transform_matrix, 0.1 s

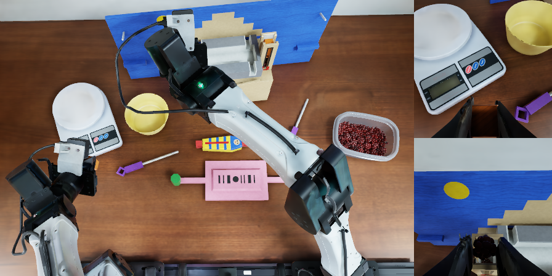R 495 103 246, 86 10 -50, 11 -99 -1, 19. L 268 334 99, 75 -11 -65, -15 -99 0, 22. Camera 29 38 895, 35 1 -94, -1 -100 -1
right matrix: 0.496 0.111 0.861 0.495 0.046 -0.994 0.102 0.103 0.867 -0.011 -0.498 0.246; gripper: 0.019
left matrix: 0.643 -0.153 0.750 0.268 -0.102 -0.988 -0.114 0.334 0.759 -0.003 -0.651 0.099; gripper: 0.022

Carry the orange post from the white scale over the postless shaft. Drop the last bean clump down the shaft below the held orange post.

right matrix: 0.505 0.106 0.856 0.496 0.063 -0.994 0.086 0.101 0.861 0.010 -0.509 0.238; gripper: 0.013
left matrix: 0.644 -0.153 0.750 0.268 -0.102 -0.988 -0.114 0.334 0.759 -0.002 -0.652 0.099; gripper: 0.000
